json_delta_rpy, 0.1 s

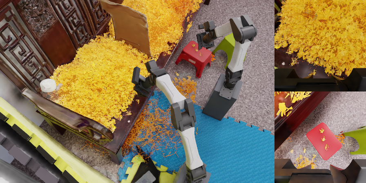R 243 -554 304, 30 -38 -87, -78 -62 0, 55. L 449 13 407, 63 23 -74, 34 -94 0, 51. Camera 149 631 1592, 23 -45 -86, -89 -46 0

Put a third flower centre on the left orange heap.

{"left": {"position": {"x": 6.4, "y": 2.2, "z": -2.5}, "rotation": {"roll": -0.2, "pitch": -0.1, "yaw": 0.1}}}
